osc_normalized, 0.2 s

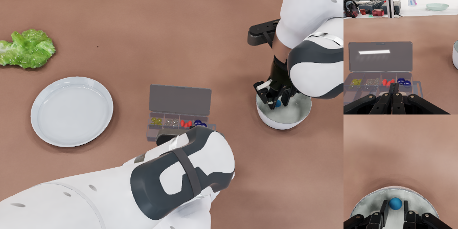R 540 -207 17, 0 0 -100, 36 -93 0, 29. L 447 -14 31, 87 -4 -50, -5 -100 0, 1. Camera -3 -6 854, 51 4 -86, 5 -100 -2

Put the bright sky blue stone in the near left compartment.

[0.007, 0.003, 0.001, 0.000, 0.000, 0.000, 1.00, 0.000, 0.000, 0.000, 0.000, 0.000, 0.000, 1.00]
